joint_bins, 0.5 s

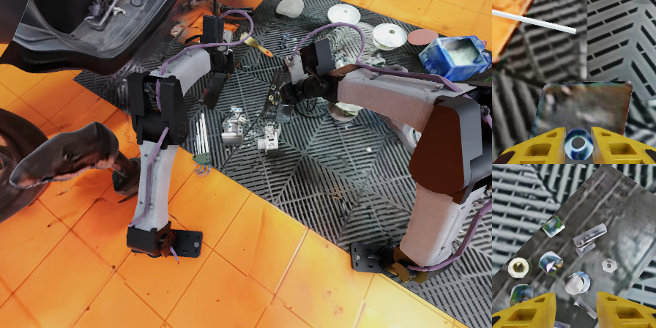R joints 27 132 99 -19 -2 -2, 515 -37 47, 53 31 -79, 50 -86 0, 28. L joints -9 154 131 -24 -1 -1, 659 205 25, 67 -9 -74, -13 -99 0, 17. Camera 75 68 565, 30 5 -95, 7 -100 -3

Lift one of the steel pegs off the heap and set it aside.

129 135 132 131 128 128 77 128 135 135 127 128 128 0
